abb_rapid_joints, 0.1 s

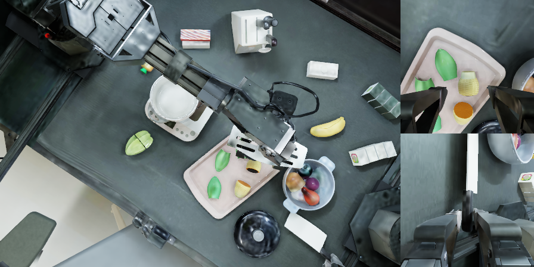R joints 82 10 44 -23 77 91, -139 -373 35, 66 30 -69, 73 0 69, 13. L joints -1 43 -35 -1 77 -106, -25 -91 77, -1 -10 -100, 24 -97 9, 49. Camera -108 8 731, 8 6 -99, 54 -84 -1
T_ROB_R: MoveAbsJ [82.0,10.5,44.4,-23.2,77.1,90.6], vmax, fine, tool0;
T_ROB_R: g_MoveTo 13.3;
T_ROB_L: MoveAbsJ [-0.5,42.9,-34.7,-0.8,76.6,-105.9], vmax, fine, tool0;
T_ROB_L: g_MoveTo 48.7;

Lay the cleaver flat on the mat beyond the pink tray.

T_ROB_R: MoveAbsJ [81.0,11.6,45.5,-23.7,75.8,90.5], vmax, fine, tool0;
T_ROB_R: g_MoveTo 0.0;
T_ROB_L: MoveAbsJ [-2.9,48.8,-41.4,-0.5,78.5,-109.4], vmax, fine, tool0;
T_ROB_L: g_MoveTo 49.4;
